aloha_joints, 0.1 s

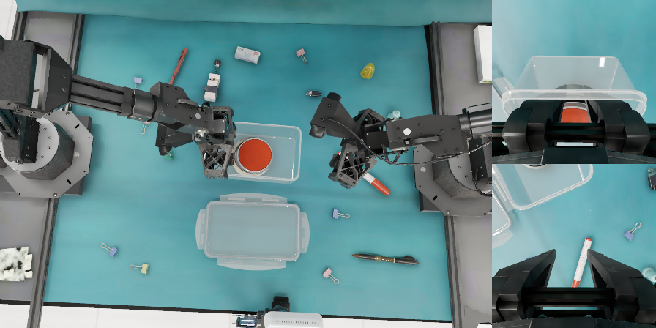R joints 3 -16 46 -10 45 35, 5 -182 108, 10 25 -96, 91 -42 -1, 41. L joints 3 17 23 -1 40 -174, 22 55 28, 0 -18 -98, 100 -4 0, 21. Camera -237 -1 969, 24 1 -97, 4 -100 0
[0.059, 0.293, 0.404, -0.024, 0.694, -3.029, 0.33, 0.057, -0.271, 0.812, -0.174, 0.789, 0.611, 0.65]

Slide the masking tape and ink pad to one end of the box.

[0.041, 0.318, 0.385, -0.021, 0.688, -3.041, 0.33, 0.095, -0.337, 0.878, -0.191, 0.829, 0.721, 0.63]
